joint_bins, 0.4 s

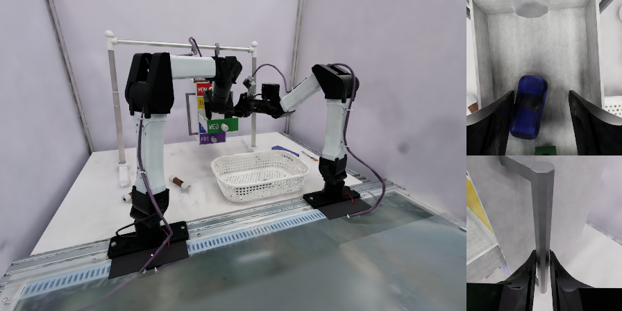R joints 18 95 55 41 -26 0, 447 -81 237, 71 70 1, 70 -71 0, 12. L joints -52 100 99 -51 -34 -35, 330 19 237, 75 -5 -65, -8 -100 -1, 57. Camera -499 243 456, 86 -30 -40, -33 -94 0

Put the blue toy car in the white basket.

128 128 128 128 128 128 0 128 126 120 135 128 128 167
